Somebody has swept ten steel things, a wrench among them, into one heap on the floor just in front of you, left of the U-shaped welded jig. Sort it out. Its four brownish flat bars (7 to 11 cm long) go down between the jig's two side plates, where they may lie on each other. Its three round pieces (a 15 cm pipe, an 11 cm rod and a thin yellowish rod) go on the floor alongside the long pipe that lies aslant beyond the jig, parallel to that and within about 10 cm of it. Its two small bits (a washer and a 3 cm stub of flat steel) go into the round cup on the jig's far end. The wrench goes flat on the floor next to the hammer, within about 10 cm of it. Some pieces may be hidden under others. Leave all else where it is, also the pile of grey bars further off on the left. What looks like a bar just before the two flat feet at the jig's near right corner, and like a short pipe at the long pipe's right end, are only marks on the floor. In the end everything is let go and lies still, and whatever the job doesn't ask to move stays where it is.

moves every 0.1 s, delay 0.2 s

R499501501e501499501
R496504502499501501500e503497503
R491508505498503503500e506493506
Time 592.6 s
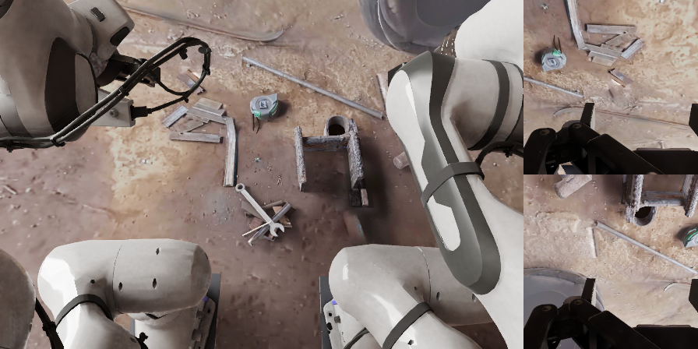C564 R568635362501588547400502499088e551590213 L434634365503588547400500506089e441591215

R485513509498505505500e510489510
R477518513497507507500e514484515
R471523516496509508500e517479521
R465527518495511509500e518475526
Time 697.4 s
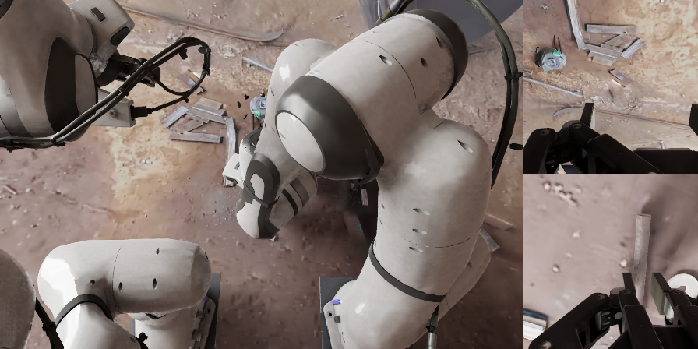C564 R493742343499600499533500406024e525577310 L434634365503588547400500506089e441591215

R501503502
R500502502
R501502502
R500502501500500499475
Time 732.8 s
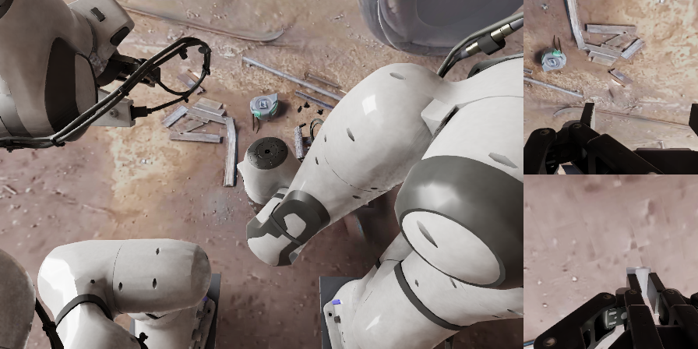C564 R498722325500600500467500406015e546563283 L434634365503588547400500506089e441591215

hold
R503497506
R506492510500502500490
R516484526500504500490
R524477541500506500490
R535478559501508500490
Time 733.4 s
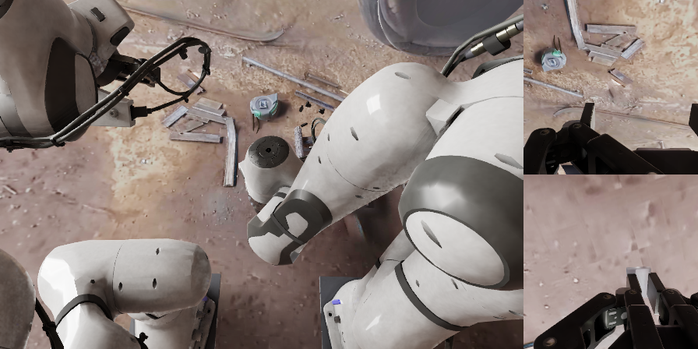C564 R499721326501600499466500406015e547563282 L434634365503588547400500506089e441591215

R543483570501508501490
R548490575501509500490
R550496577500508500490
R550501578500508499490
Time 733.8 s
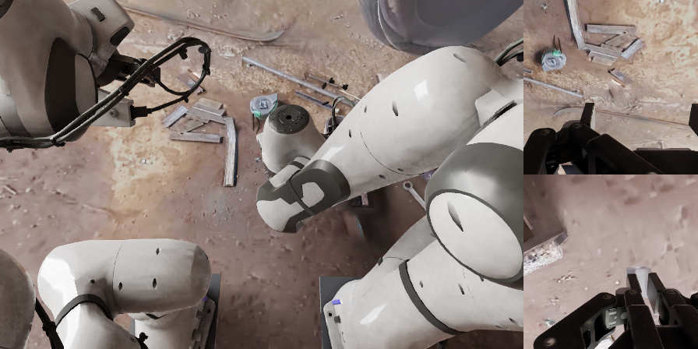C564 R508715341500600500457500410015e553563281 L434634365503588547400500506089e441591215

R549505579499508498490
R548507579498508498490
R548509580498508498490
R547510580498508498490
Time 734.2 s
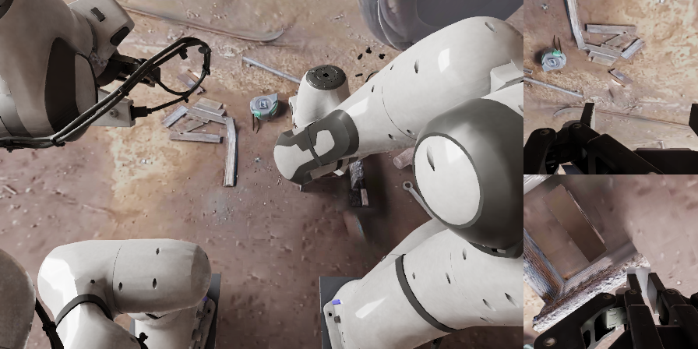C564 R523712362498600501447500415015e553564287 L434634365503588547400500506089e441591215

R547510580498508498490
R544511576498508498490
R541512572499507498490
R534521562499506499490
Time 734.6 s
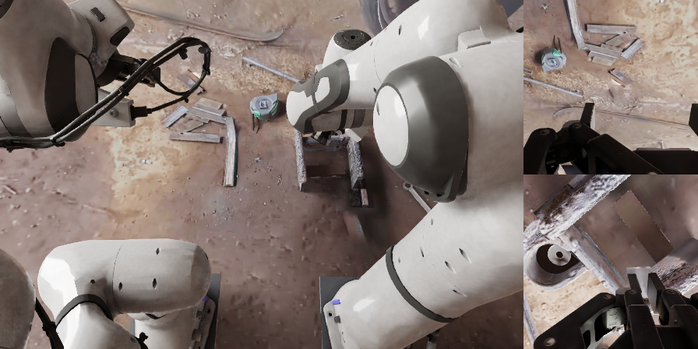C564 R538711383499600501438500422015e548566298 L434634365503588547400500506089e441591215

R528530552499504499490
R518540537
R509547525
R502546517
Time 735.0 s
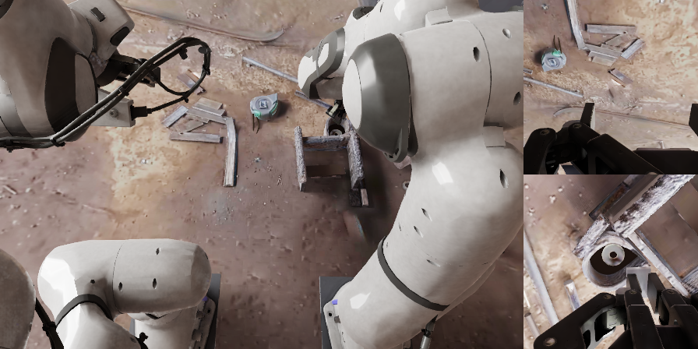C564 R549713398500600501432501427015e544571309 L434634365503588547400500506089e441591215

R500542514
R500537513
R501534512
R502532511
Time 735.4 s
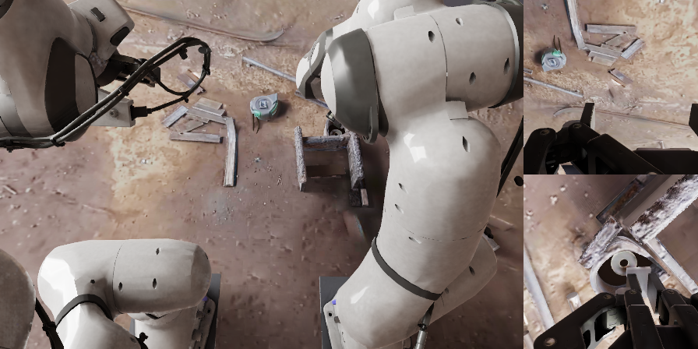C564 R550723401501600498431500427015e540577318 L434634365503588547400500506089e441591215

R502532510
R502529510
R501526510
R501521509
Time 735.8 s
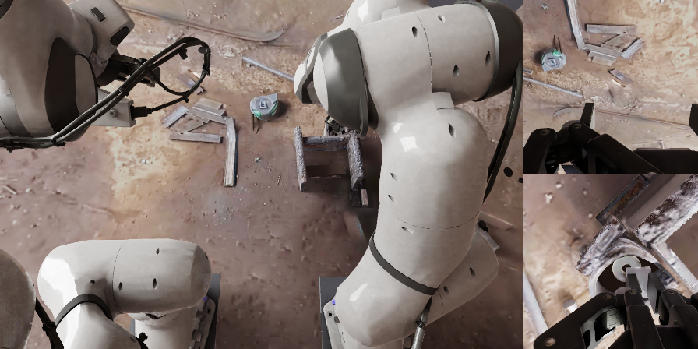C564 R550728401501600498431499427015e539580322 L434634365503588547400500506089e441591215

R501517509
R501515509
R501514508
R501514508502499501514
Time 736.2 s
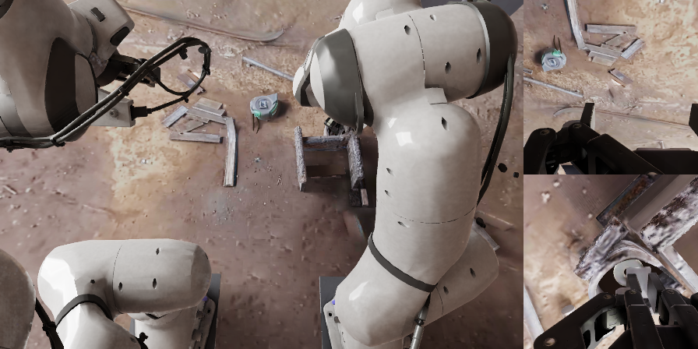C564 R550731402502600498432500427015e538581324 L434634365503588547400500506089e441591215

R501514508502499501508
R502513506501499501508
R501510505
R501505503
